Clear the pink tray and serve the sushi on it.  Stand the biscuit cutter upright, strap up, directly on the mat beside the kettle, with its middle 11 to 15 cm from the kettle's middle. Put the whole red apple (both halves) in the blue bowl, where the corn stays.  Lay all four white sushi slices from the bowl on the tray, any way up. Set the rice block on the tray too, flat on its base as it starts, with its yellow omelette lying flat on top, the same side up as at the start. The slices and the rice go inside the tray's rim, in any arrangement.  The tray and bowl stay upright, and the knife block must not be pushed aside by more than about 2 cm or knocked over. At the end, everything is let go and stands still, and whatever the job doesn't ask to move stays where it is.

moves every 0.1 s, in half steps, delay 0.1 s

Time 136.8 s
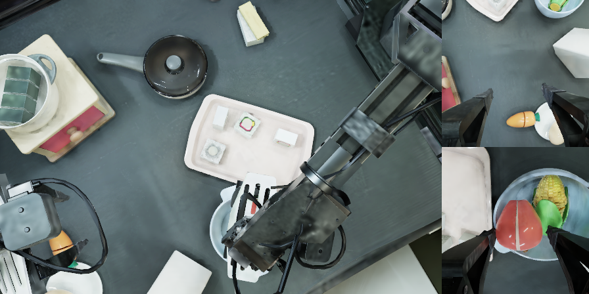C580 R510666252500599513479513403059 L450638247550584523541500409059

R486420508495508504500
R482426536496516507500
R476452562496524507500
R471476580498528508500
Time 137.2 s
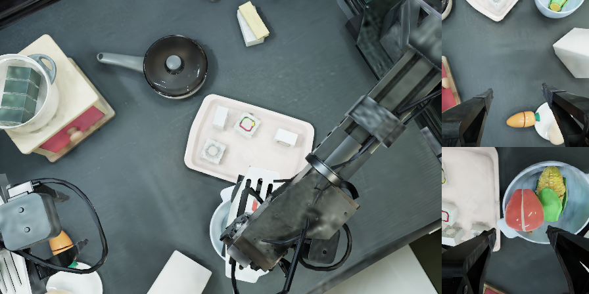C580 R510658254500599513474513404059 L450638247550584523541500409059

R470488584499528506500
R478488554497518505500
R483488555497520505500
R485486563496524507500
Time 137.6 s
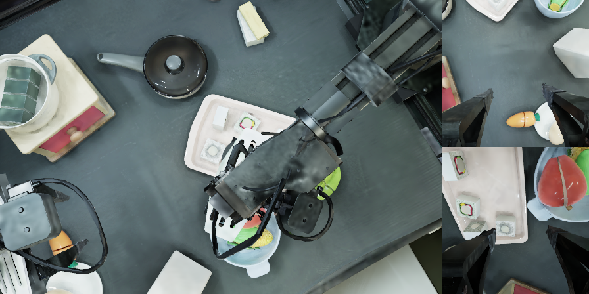C580 R506658267501599514460513409059 L450638247550584523541500409059

R484486569498526508500
R485486579498528508500
R491486580498528508500
R494488584498530508500
